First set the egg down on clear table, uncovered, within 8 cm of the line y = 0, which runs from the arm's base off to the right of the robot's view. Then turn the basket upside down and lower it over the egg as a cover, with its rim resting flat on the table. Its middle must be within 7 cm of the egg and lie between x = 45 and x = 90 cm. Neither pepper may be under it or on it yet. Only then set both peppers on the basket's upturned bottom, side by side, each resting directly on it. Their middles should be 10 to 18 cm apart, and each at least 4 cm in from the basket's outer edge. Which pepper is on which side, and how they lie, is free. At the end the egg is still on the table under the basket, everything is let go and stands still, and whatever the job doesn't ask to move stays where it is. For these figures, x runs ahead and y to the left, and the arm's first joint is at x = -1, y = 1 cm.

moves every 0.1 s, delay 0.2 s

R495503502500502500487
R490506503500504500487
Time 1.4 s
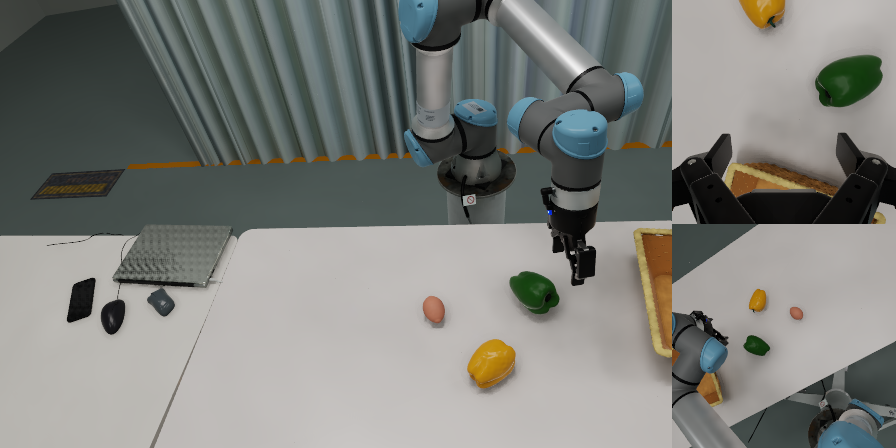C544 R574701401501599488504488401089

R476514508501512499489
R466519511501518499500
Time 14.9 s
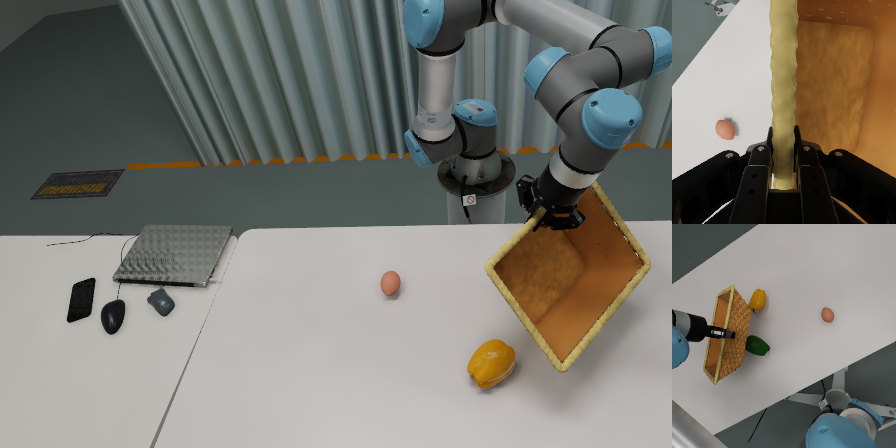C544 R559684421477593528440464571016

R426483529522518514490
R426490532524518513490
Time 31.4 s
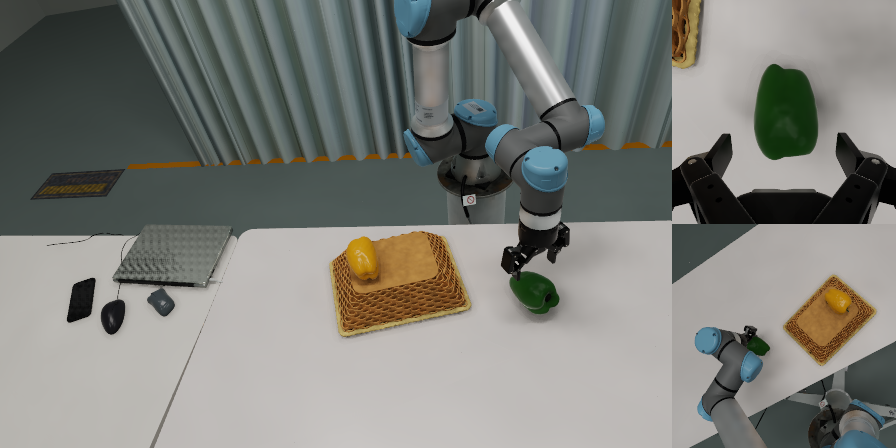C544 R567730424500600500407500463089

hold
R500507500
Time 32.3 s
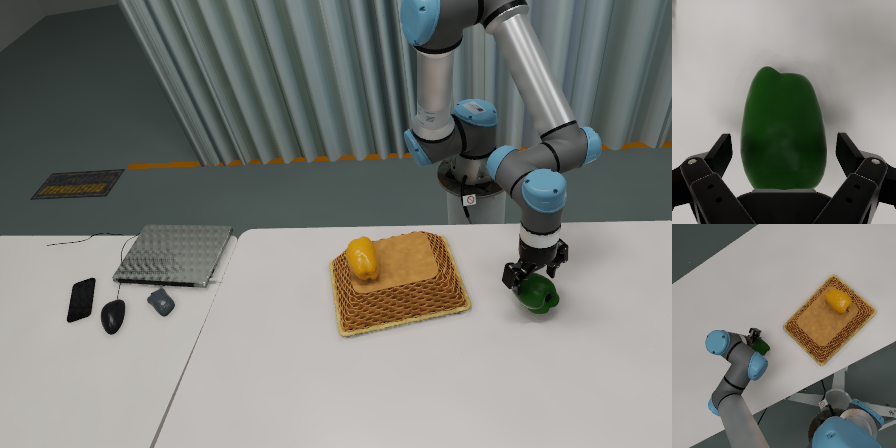C544 R568744424500600500407500463089

R500507500500499500460
R500504500500499500460
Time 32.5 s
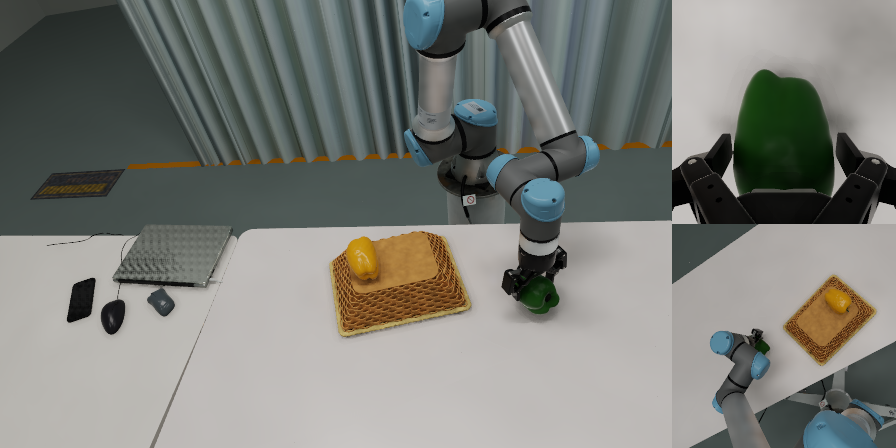C544 R567749424500600500407500463089

R500500500500499500460
R500501501500500500460
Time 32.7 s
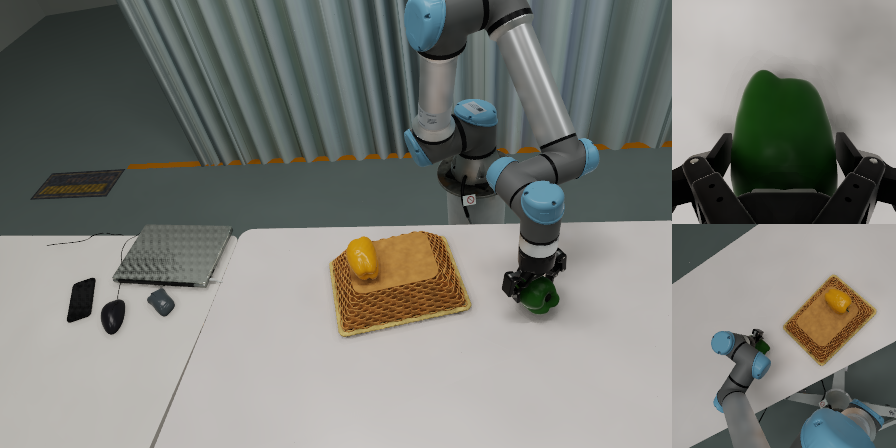C544 R567750424500600500407500463082

R500501501500500500460
R500501501500500500460
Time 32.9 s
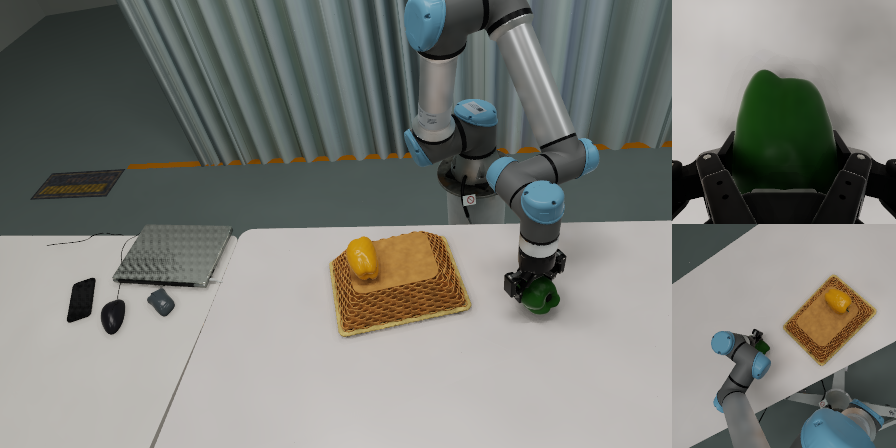C544 R568750424500600500407500462076

hold
hold
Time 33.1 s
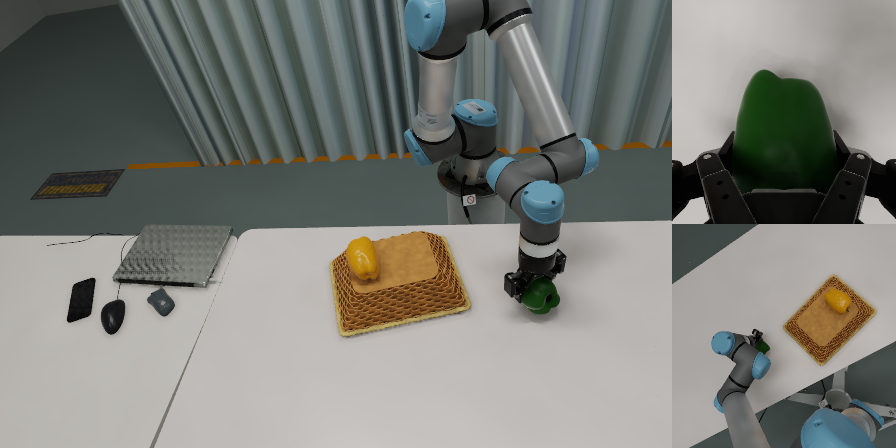C544 R568750424500600500407500462076

R499494501
R499488501
R497471501501501502490
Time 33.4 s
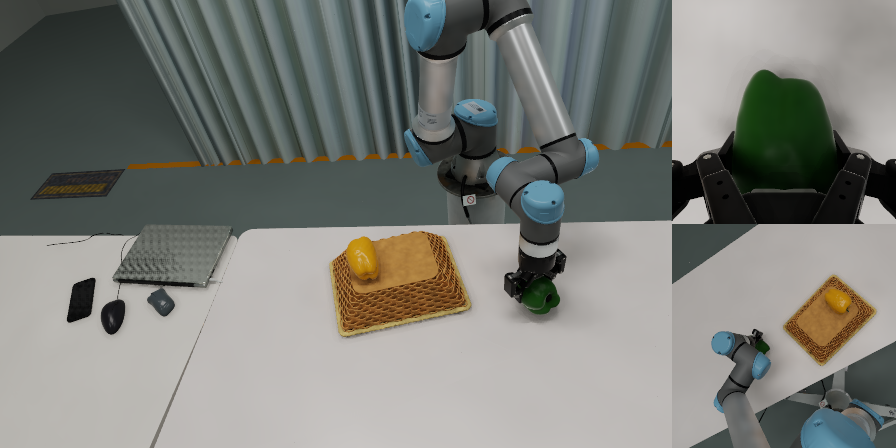C544 R568750424500600500407500462076

R495459501
R487443504501503506490
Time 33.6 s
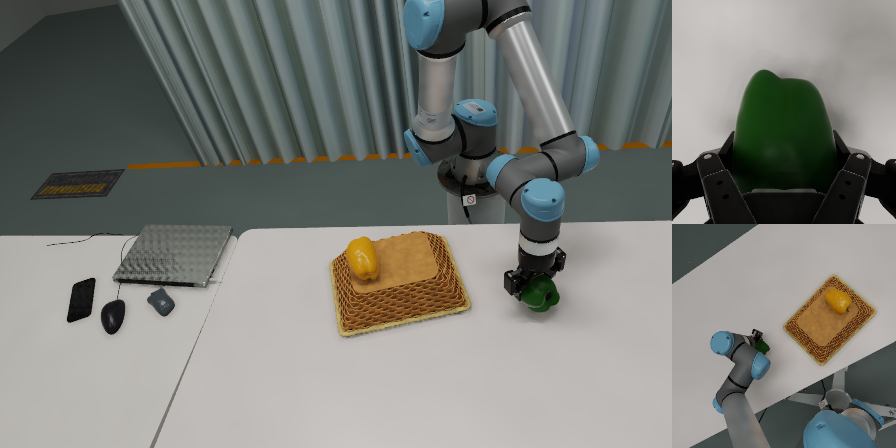C544 R567748424500600500407500462076

R481437508501503509490
R465442514501505512490
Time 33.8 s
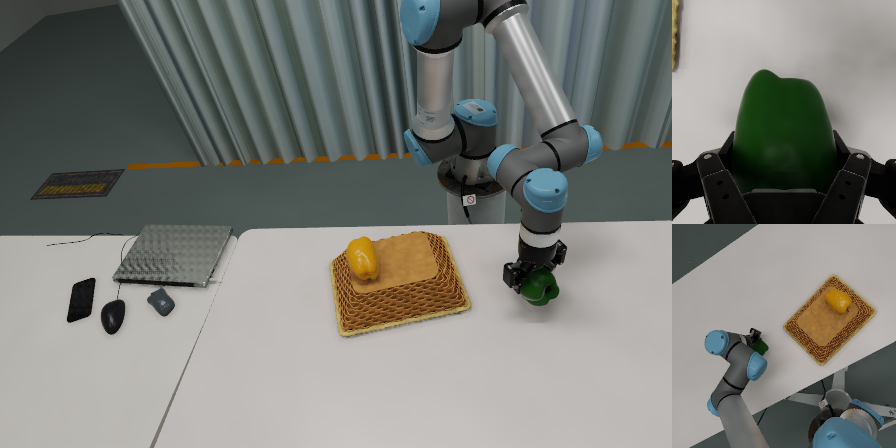C544 R566740425498600501407498463076

R454454520502505513490
R439472526502506514490
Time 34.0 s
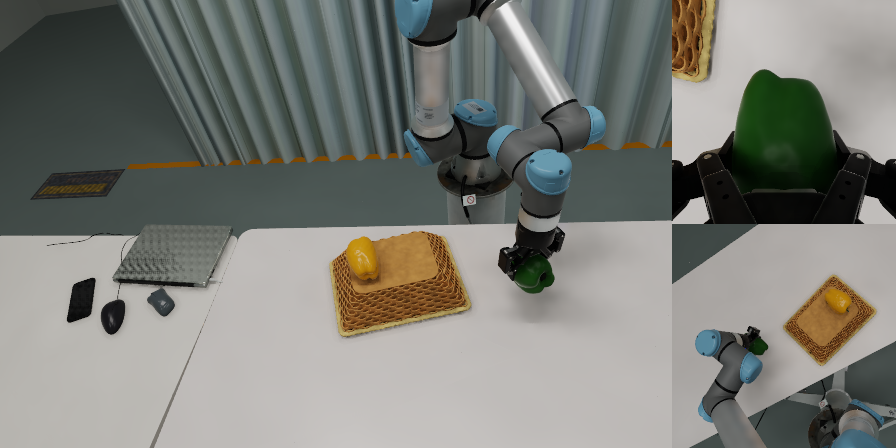C544 R562729427491600502406493465076

R434482528503506515490
R430493530502506515490
